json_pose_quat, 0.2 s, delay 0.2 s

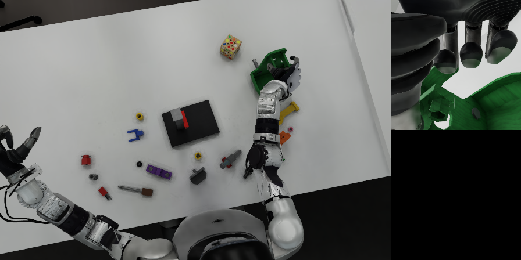R 482 -294 135, 82 11 -57, -15 99 -2, 65, tips -14 -62 136, -14 -141 132, 2 -77 89, 16 -82 84, 33 -86 75. L 340 383 362, 80 -57 15, 45 75 48, 88, tips -15 47 136, -17 152 126, 3 80 84, 18 83 80, 32 84 73. Camera 136 38 864, 24 -4 -97, -17 -99 0
{"right": {"position": [0.482, -0.294, 0.135], "rotation": [0.466, -0.072, 0.882, 0.027], "gripper": 0.065, "thumb": [-0.014, -0.062, 0.136], "index": [-0.014, -0.141, 0.132], "middle": [0.002, -0.077, 0.089], "ring": [0.016, -0.082, 0.084], "little": [0.033, -0.086, 0.075]}, "left": {"position": [0.340, 0.383, 0.362], "rotation": [0.757, 0.348, 0.552, -0.044], "gripper": 0.088, "thumb": [-0.015, 0.047, 0.136], "index": [-0.017, 0.152, 0.126], "middle": [0.003, 0.080, 0.084], "ring": [0.018, 0.083, 0.080], "little": [0.032, 0.084, 0.073]}}

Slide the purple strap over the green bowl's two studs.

{"right": {"position": [0.482, -0.292, 0.132], "rotation": [0.466, -0.067, 0.881, 0.036], "gripper": 0.062}}
